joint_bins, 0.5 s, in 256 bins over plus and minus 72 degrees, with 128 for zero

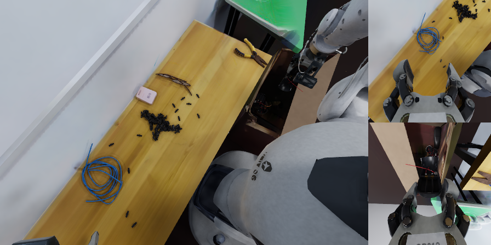R joints -97 68 21 -131 -75 -9 -20, 97 -512 36, 0 0 -100, 100 5 0, 57. L joints -82 -42 114 -107 -1 -42 7, 407 358 204, 46 -53 -71, -76 -65 0, 87. Camera 247 128 752, 17 -27 -95, -85 -53 0

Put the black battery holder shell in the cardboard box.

128 128 128 128 128 128 128 194 128 128 128 128 128 128 128 179
